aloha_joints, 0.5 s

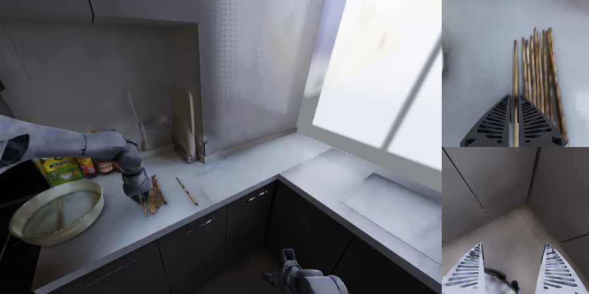R joints -67 0 -1 -101 -1 -55 1, 436 -224 -216, 49 1 -87, 2 -100 0, 118. L joints -45 46 129 -72 -156 19 43, 644 383 17, 30 17 -94, 50 -87 0, 14. Base. Camera 45 24 641, 87 -1 -49, 0 -100 1
[-0.792, 0.809, 2.260, -1.261, -2.720, 0.338, 0.754, 0.12, -1.164, -0.002, -0.012, -1.763, -0.014, -0.964, 0.011, 0.99, 0.000, 0.000, 0.000]

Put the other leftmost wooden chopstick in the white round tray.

[-0.790, 0.807, 2.259, -1.259, -2.721, 0.337, 0.754, 0.07, -1.164, -0.002, -0.012, -1.763, -0.014, -0.964, 0.011, 0.99, 0.000, 0.000, 0.000]
